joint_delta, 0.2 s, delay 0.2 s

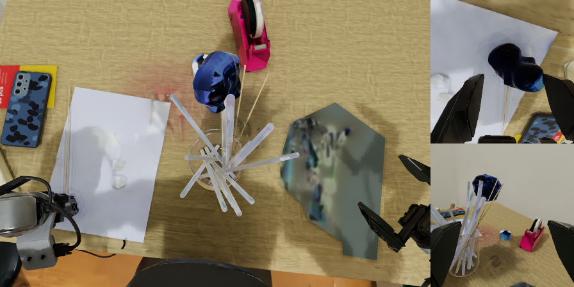R joints 7 -44 -47 -14 59 13 77, 212 -227 269, 58 81 10, 81 -59 7, 82. L joints 28 77 35 -20 31 -69 -75, 116 293 71, 2 11 -99, -24 97 10, 56. Camera 149 19 701, 20 -1 -98, 12 -99 4

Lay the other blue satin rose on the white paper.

L582475599493420498526501
